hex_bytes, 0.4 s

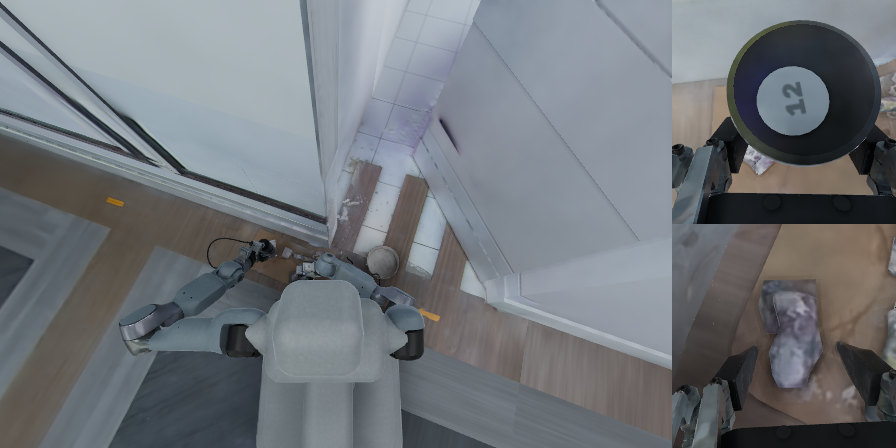R -187 1509 221, -47 88 -3, -5 1 100, 69. L -354 1372 341, 27 79 56, 90 1 -44, 63. Camera 1549, -1 95 32, 100 1 0

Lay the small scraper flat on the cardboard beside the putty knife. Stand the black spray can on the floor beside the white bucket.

6AA7625AD7FC8048014F686EADF8377BD813847C71
